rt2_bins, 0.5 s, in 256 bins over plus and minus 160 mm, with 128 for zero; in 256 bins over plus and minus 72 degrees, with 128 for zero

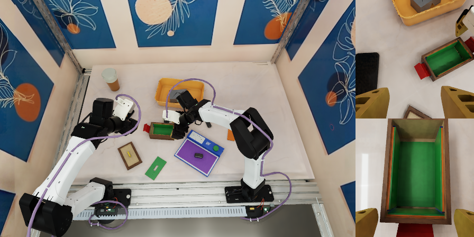R 301 13 65, 5 56 -83, 99 -10 -1, 72. L 274 192 200, 59 -38 -71, -53 -85 0, 51. Camera -172 -12 961, 51 0 -86, -2 -100 -2

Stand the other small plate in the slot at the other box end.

0 128 125 140 128 128 128 54 128 128 128 128 128 128 115
